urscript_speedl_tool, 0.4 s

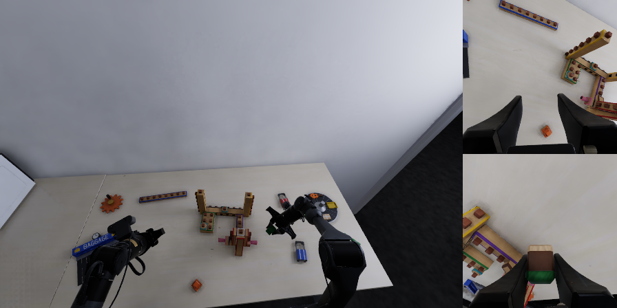R 208 889 377, -44 90 -4, 66 29 -69, 29. L -269 700 257, 4 84 54, 87 -29 39, 45. Camera 971, 2 72 69, 100 -2 0

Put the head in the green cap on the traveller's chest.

speedl(in_tool([-0.041, -0.004, -0.011, -0.15, 0.07, -0.64]), a=5) # right
rq_move(211) # right
speedl(in_tool([0.000, 0.000, 0.000, 0.00, 0.00, 0.00]), a=5) # left
rq_move(139) # left
